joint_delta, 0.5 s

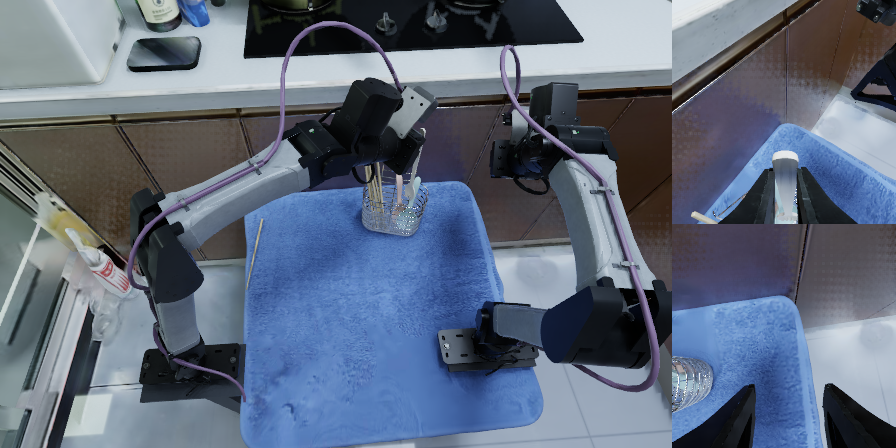R joints -8 67 70 -57 0 0, 298 -350 254, 58 -8 -81, -13 -99 0, 35. L joints -59 107 107 -27 -3 -3, 300 -160 335, 50 -73 -46, -82 -58 2, 11. Camera -186 10 840, 53 -2 -85, -6 -100 -1

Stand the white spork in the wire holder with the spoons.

R500500500500500500501 L500549389608503503489
